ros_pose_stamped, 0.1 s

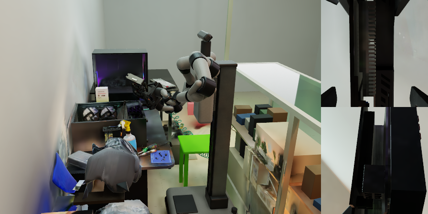R 346 -64 264, 74 2 68, 55 56 -62, 36. L 345 -3 319, 70 -71 -2, 55 56 -61, 62. Camera 431 1800 863, -9 -94 -34, -100 10 0
right_pose: {position: {x: 0.3464, y: -0.0638, z: 0.2638}, orientation: {x: -0.196, y: 0.351, z: -0.426, w: 0.811}}
right_gripper: {position: 0.0360}
left_pose: {position: {x: 0.3452, y: -0.0028, z: 0.3188}, orientation: {x: 0.045, y: 0.711, z: -0.465, w: 0.525}}
left_gripper: {position: 0.0616}

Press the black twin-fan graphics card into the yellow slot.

right_pose: {position: {x: 0.3465, y: -0.0636, z: 0.2638}, orientation: {x: -0.195, y: 0.351, z: -0.426, w: 0.811}}
right_gripper: {position: 0.0000}
left_pose: {position: {x: 0.3590, y: -0.0192, z: 0.3213}, orientation: {x: 0.050, y: 0.713, z: -0.464, w: 0.523}}
left_gripper: {position: 0.0539}
